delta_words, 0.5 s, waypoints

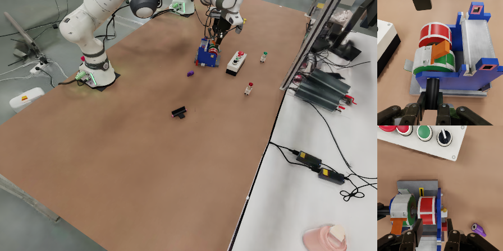R 218 700 1142, -15 99 3, -20 0 -98, 40. L 230 774 1277, -12 82 -56, -98 -2 18, 20. Camera 863, 5 80 60, 100 -6 0

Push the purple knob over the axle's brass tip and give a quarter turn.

R left 63 down 3 near 76 tipnear 3 cw 26 tipright 1 L right 0 tipaway 0 close 20
